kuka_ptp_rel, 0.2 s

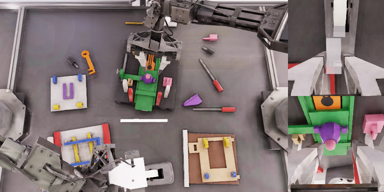R joints -30 32 -11 26 80 65, 143 -24 90, -45 9 -89, -20 -98 0, 37. L joints -28 8 20 20 46 -48, -157 58 104, 7 -38 -92, -99 -14 -2, 17. Camera -161 14 798, 30 -2 -96, -1 -100 1

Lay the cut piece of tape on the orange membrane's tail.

R: PTP_REL {A1 0.45, A2 -9.31, A3 9.30, A4 -2.30, A5 -1.16, A6 -0.93}
R: GRIP(36.2)
L: PTP_REL {A1 4.92, A2 -3.87, A3 -0.70, A4 -1.94, A5 2.35, A6 5.91}
L: GRIP(2.5)
